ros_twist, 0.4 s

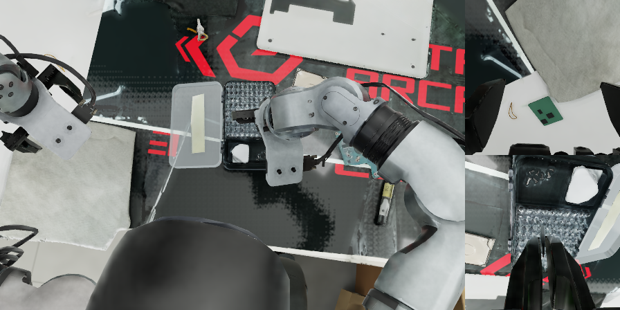R 294 -25 86, 15 16 -98, -28 95 11, 3. L 232 276 137, -1 0 -100, -88 48 1, 81. Camera 106 -5 692, 22 4 -98, 17 -99 0

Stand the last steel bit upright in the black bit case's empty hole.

right_twist: {linear: {x: -0.008, y: 0.042, z: -0.011}, angular: {x: 0.16, y: -0.14, z: 1.04}}
right_gripper: {position: 0.000}
left_twist: {linear: {x: 0.000, y: 0.000, z: 0.000}, angular: {x: 0.00, y: 0.00, z: 0.00}}
left_gripper: {position: 0.081}
